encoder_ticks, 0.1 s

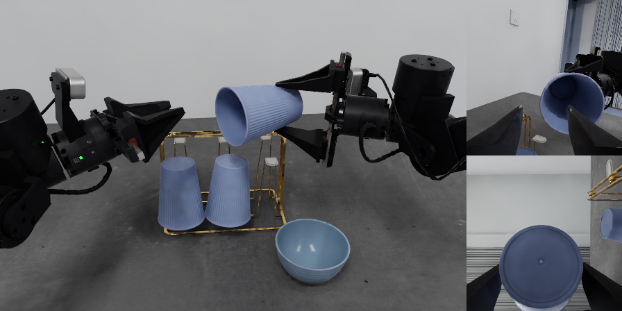R joints 14 76 37 43 -57 93, 310 -81 262, 34 94 3, -1 3 -100, 64. L joints -20 66 25 56 41 -15, 276 81 278, 47 -86 18, -88 -46 9, 35. Camera -199 37 482, 86 -8 -50, -9 -100 0
2204,2915,2468,2540,1400,3103,64,1825,2800,2333,2684,2511,1881,35

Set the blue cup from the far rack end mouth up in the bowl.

2208,2927,2444,2635,1408,3176,23,1818,2821,2354,2698,2525,1886,30
